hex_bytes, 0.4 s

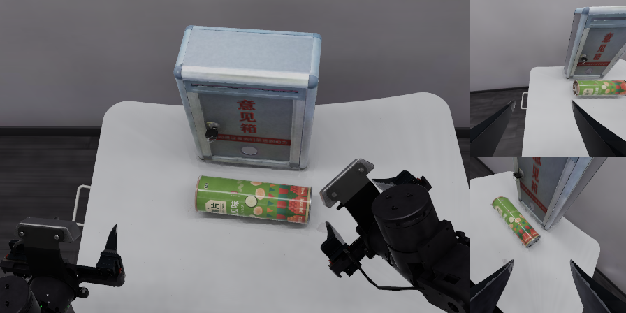R 126 677 280, -30 65 69, 75 -29 59, 88. L -271 665 250, 13 35 93, 99 2 -15, 88. Camera 845, -6 88 48, 100 7 0

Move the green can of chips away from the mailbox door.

9076C896293060452B000800800800800800800000
